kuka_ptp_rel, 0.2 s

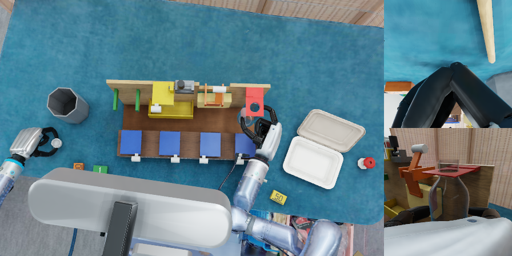R joints 35 -108 28 -101 -36 95 4, 456 -175 180, 74 67 1, 67 -74 -1, 55, tips -19 88 125, -34 128 146, -35 76 91, -47 74 74, -60 69 60. L joints -8 -79 -7 -60 99 51 -38, 295 433 17, 12 -68 -72, 99 16 1, 29, tips 9 94 119, 30 115 146, 31 83 91, 43 85 73, 56 79 58. Camera 228 -37 1107, 17 3 -98, 16 -99 0

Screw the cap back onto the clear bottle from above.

R: GRIP(38.8)
L: PTP_REL {A1 1.82, A2 3.16, A3 -4.47, A4 -10.64, A5 -8.33, A6 -5.34, A7 17.88}
L: GRIP(20.7)
